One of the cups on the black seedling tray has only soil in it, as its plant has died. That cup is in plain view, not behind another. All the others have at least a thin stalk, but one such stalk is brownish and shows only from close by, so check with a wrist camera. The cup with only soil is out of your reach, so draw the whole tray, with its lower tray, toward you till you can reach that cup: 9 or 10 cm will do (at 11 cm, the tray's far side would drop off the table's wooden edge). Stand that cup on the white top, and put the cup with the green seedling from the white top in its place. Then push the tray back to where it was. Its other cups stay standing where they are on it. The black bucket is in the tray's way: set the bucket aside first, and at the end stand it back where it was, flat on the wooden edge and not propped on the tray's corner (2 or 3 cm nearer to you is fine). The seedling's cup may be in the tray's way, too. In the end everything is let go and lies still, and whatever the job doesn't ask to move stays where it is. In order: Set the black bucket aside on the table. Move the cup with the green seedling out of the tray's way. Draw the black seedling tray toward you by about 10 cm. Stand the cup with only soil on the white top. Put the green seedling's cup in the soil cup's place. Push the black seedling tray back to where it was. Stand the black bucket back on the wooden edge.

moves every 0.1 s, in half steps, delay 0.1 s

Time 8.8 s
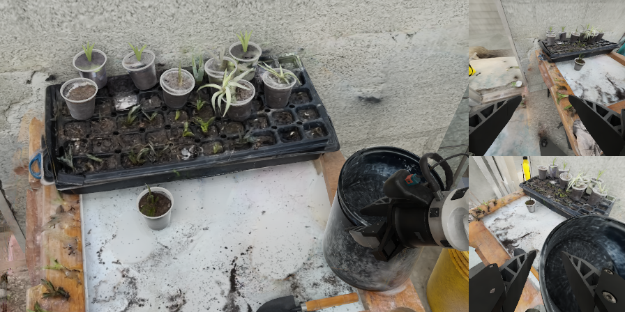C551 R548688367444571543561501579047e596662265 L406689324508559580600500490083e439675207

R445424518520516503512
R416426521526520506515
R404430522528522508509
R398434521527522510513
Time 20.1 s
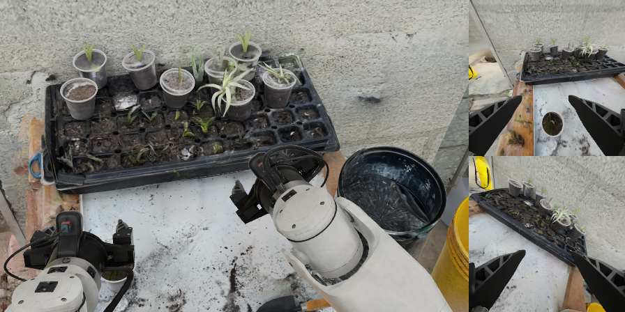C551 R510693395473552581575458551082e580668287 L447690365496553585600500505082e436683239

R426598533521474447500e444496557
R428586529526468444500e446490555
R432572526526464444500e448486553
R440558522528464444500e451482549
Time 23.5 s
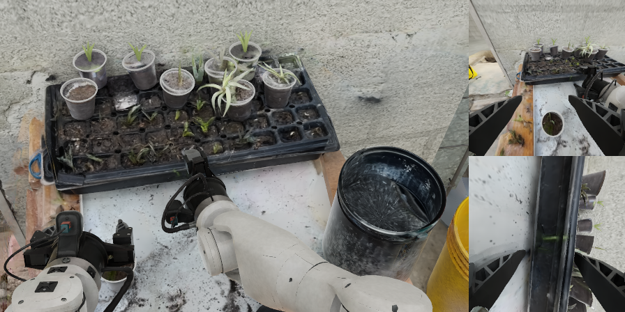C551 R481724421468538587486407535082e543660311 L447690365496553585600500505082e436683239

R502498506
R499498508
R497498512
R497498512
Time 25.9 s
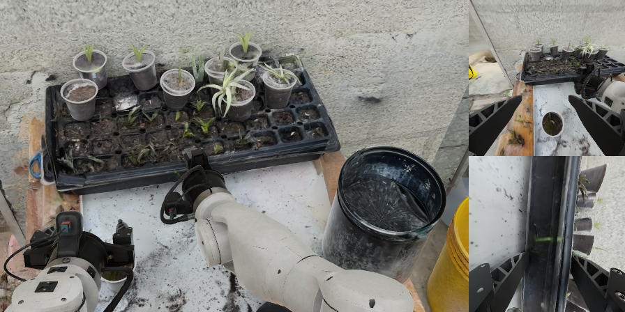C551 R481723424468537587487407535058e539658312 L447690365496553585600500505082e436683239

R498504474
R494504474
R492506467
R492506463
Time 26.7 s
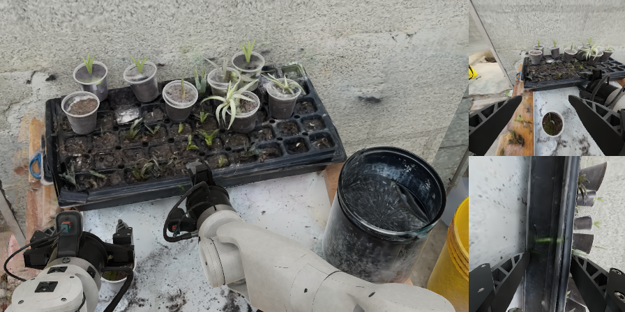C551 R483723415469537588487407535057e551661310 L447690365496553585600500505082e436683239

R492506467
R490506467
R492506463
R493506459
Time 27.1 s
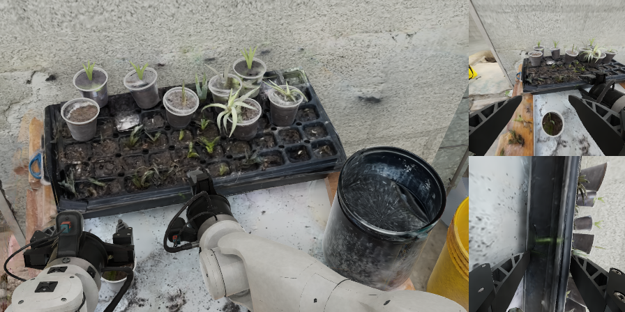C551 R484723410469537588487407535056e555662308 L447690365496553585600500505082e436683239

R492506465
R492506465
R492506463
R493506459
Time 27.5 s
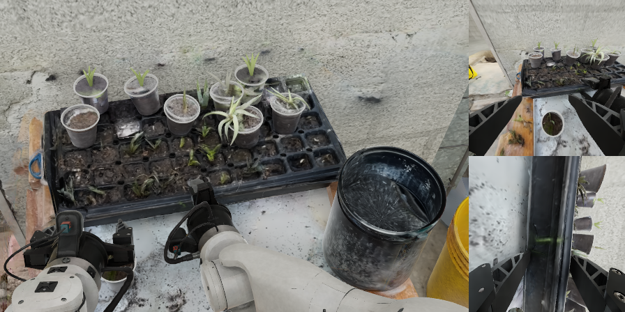C551 R484723405469537588487407535056e559663306 L447690365496553585600500505082e436683239

R492506471
R492506475
R492504475
R491504479500498500527
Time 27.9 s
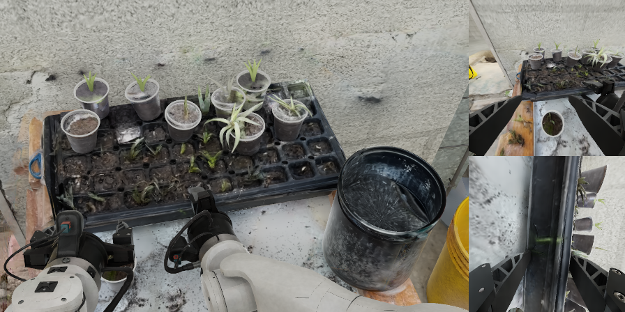C551 R485723401469537588487407535056e561664305 L447690365496553585600500505082e436683239

R491504487500498500527
R493502491500498502523
R498498498500500502505
hold
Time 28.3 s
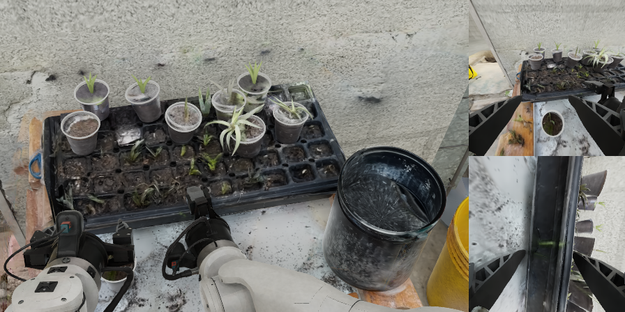C551 R483724399468537587487407535082e562664304 L447690365496553585600500505082e436683239

hold
hold
R503498488
R505496478
R506498470
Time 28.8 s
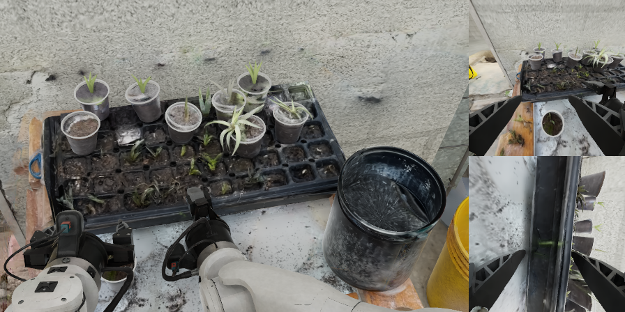C551 R484724397468537587488407535082e563665304 L447690365496553585600500505082e436683239

R504498468
R501498480
R504470462
R514444439
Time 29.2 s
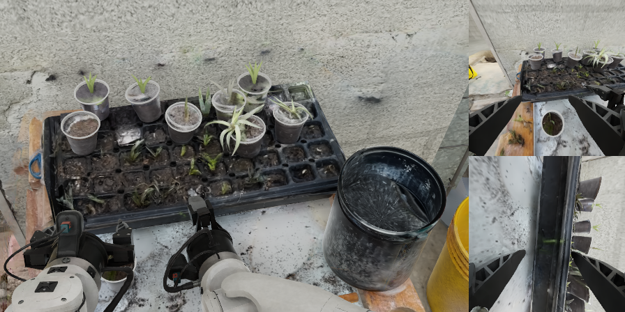C551 R485722392469538587488407535082e567664302 L447690365496553585600500505082e436683239

R519420451
R526406478
R550400507
R565410516
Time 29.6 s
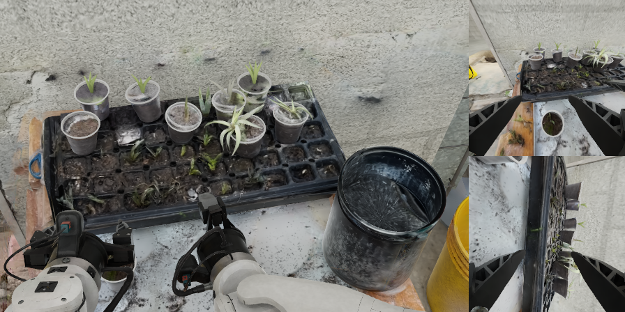C551 R491707385469538587487408536082e580658301 L447690365496553585600500505082e436683239

R579418521
R577418519e570448474
R577420519502500500495e564450470
R575424517502500500495
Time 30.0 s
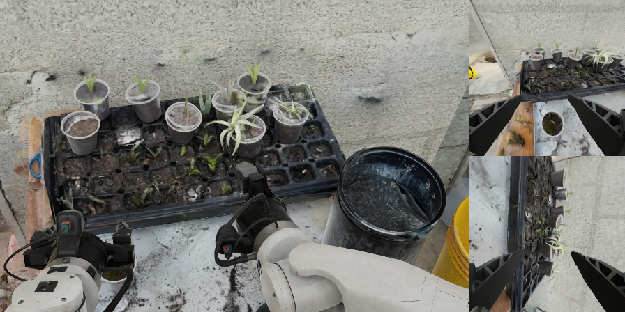C551 R507691388468538587487407536081e593647298 L447690365496553585600500505082e436683239

R557442514
R541454513
R518476505
R506490502
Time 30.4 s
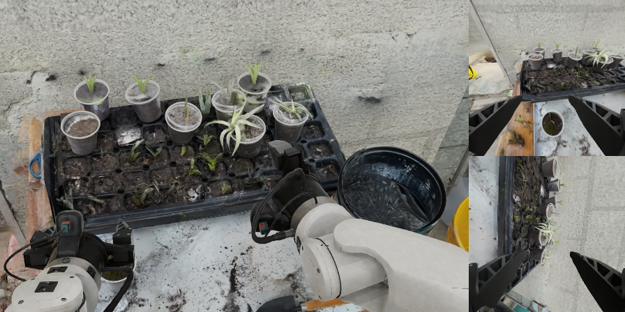C551 R518681391469537587487407535078e601639294 L447690365496553585600500505082e436683239

hold
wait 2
L497502508e502500506
L490510527500498500500e503500522
L481518553500496502500e501498544
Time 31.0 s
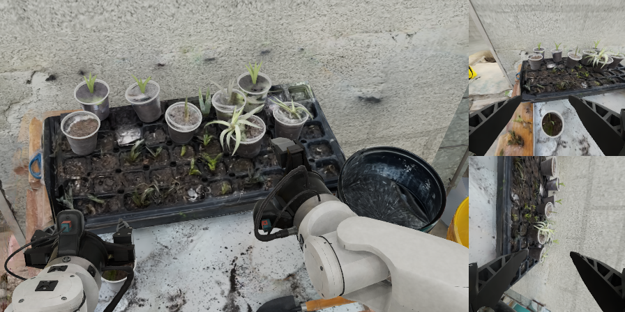C551 R518680391469537587487407535078e602638294 L447690366496553585600500505082e436683241

L473524576500496502500e500496562
L468528592500496500500e499490576
L462528598500494500500e499484584
L461524600498494500500e498478586
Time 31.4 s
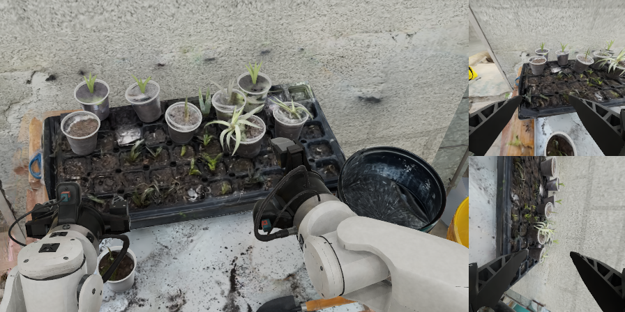C551 R518680391469537587487407535078e602638294 L441694382494553585600500507082e436681253

L464518596e501474584
L466512586e501472576
L471510570500496500500e500472564
L481506553e501476548
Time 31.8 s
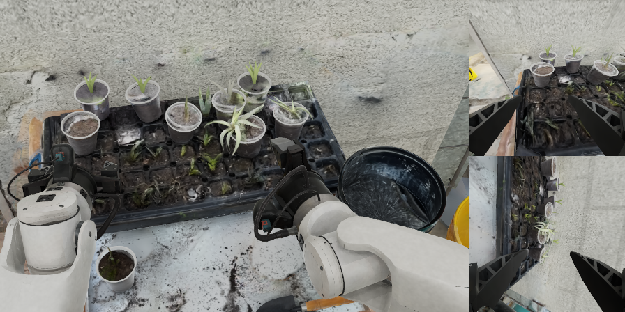C551 R518680391468537587487407535078e602638294 L435697400492553585600500510082e436677268

L490504531e500484530
L497502514e499492514
L498502504
hold
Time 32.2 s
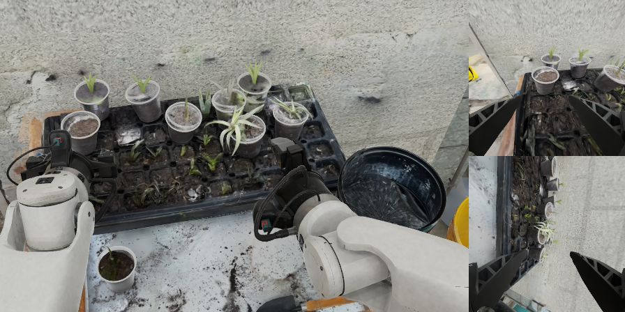C551 R518680391468537587487407535078e602638294 L433698406491553584599500511082e436673275

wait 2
L497510522
L493520544
L494528560498500500495
L494532564498500500495
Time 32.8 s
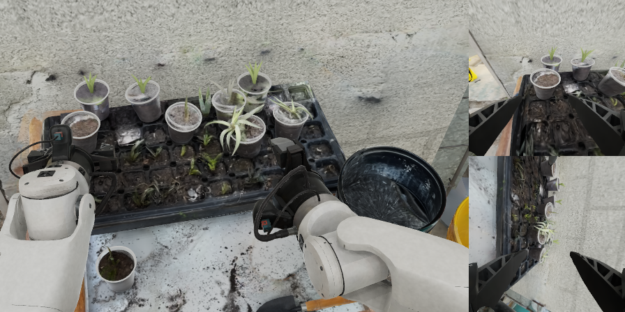C551 R518680391468537587487407535078e602638294 L432700412491552585599500511081e436671279

L495524546
L494522536
L498520538
L495516542
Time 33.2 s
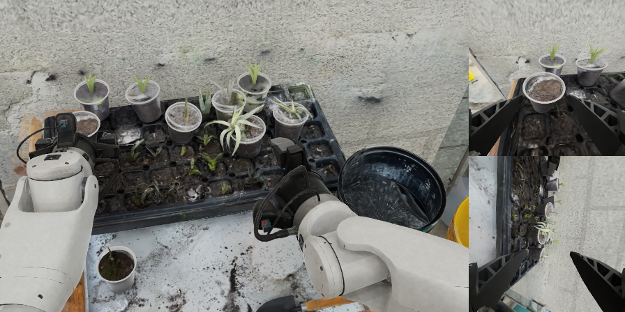C551 R518680391468537587487407535078e602638294 L431704422491552585599499511078e437662289

L496518538
L497512520498500502494
L500508502498500502494
L502506498498500500488
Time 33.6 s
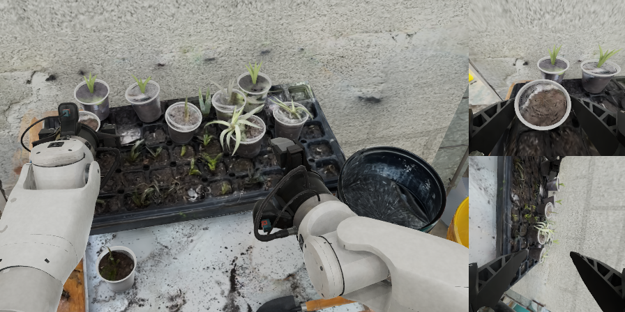C551 R518680391468537587487407535078e602638294 L430706428491553585599500511075e439654297

L502504498500500500488
L502500500500500500488
L500500500500500500488
L500502500500500500488
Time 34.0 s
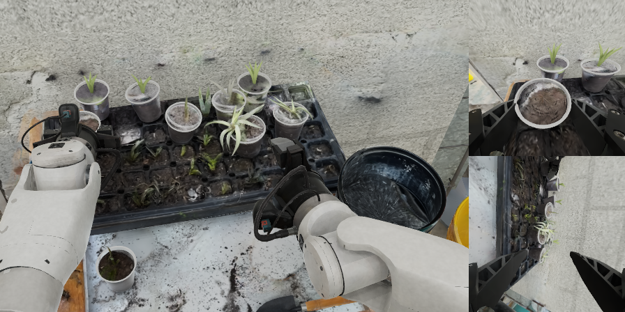C551 R518680391468537587487407535078e602638294 L430706428491553584599500511059e439654297

L500500500500500500488
L500500500500500500494
L500500500500500500494
L509480493500500500494
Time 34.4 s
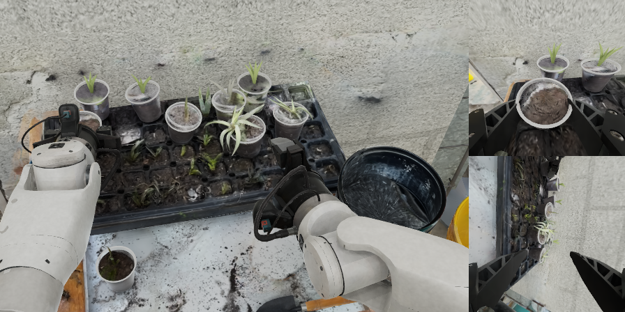C551 R518680391468537587487407535078e602638294 L430706428491553584599500511057e439654296

L517460487500500500504
L540440471
L563430454
L578432445
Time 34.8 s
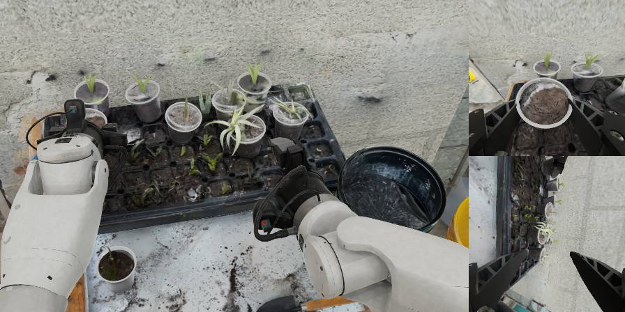C551 R518680391468537587487407535078e602638294 L436699423490554583599501511057e440661291

L580428447
L559444458
L544456469
L519478483
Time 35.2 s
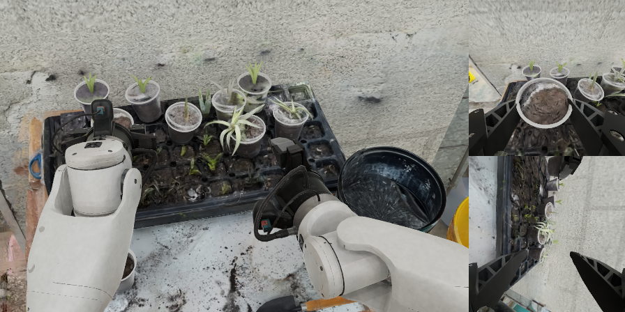C551 R518680391468537587487407535078e602638294 L450688413491553584599500511057e446669283

L508490497
hold
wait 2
L500500498e496502498
L507498490506502506500e485510487
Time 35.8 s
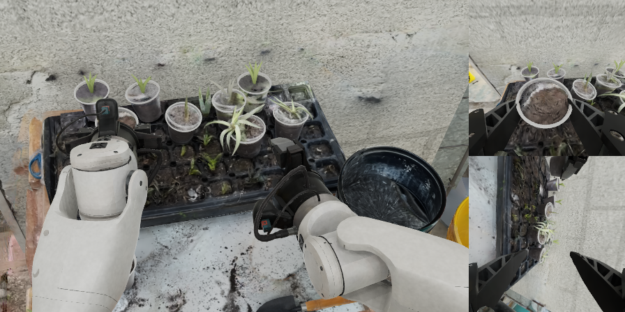C551 R518680391468537587487407535078e602638294 L452686412491553584599500511057e446670281

L520498477513504511500e468518472
L537508460515508511500e455524457
L558524440513512509500e447526448
L578544415510514505500e442524440
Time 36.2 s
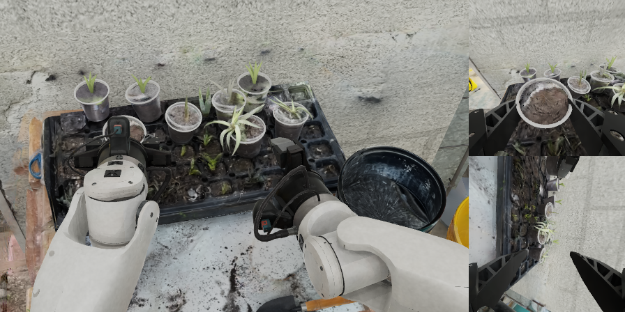C551 R518680391468537587487407535078e602638294 L456687406491545589600506507057e440673275

L593570390502516500500e440520434
L595588368494518496500e442514434
L585596357488516493500e444508436
L569590360484512493500e453502445
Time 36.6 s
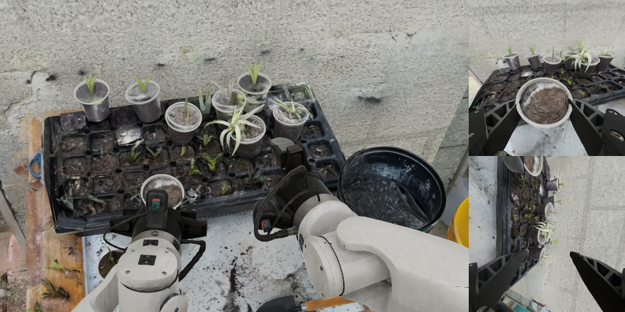C551 R518680391468537587487407535078e602638294 L474703383501545589600505497057e428677263

L554572381484510493500e465500458
L531544424488506495500e480500473
L512516469e491500489
L502500494
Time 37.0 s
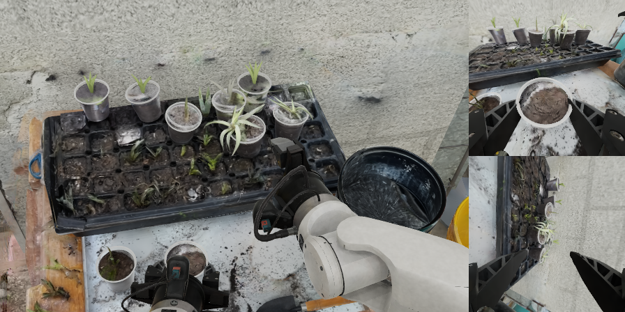C551 R518680391468537587487407535078e602638294 L483716363507553584600501491057e422677255

hold
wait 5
L500524500
L500548500
L500558498
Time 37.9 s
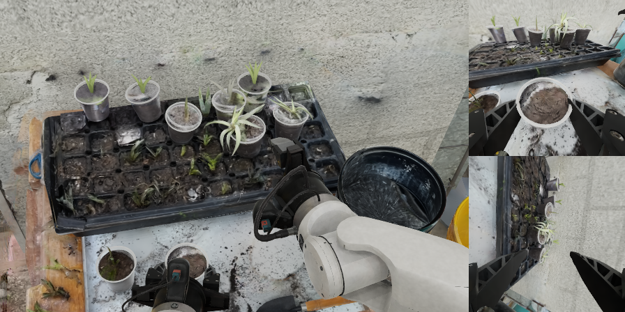C551 R518680391468537587487407535078e602638294 L483718363507553585600500491057e422677255

L502554496
L502538496
L502526496
L502510498500500498526
